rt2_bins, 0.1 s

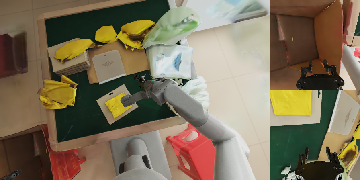R 438 -126 80, 42 23 -88, 81 34 48, 53. L 147 570 70, 15 -23 -96, 11 -96 25, 35. Camera 284 -70 703, 19 -4 -98, -24 -97 -1

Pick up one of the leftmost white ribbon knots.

0 124 116 126 123 137 122 58 128 126 136 125 127 129 125
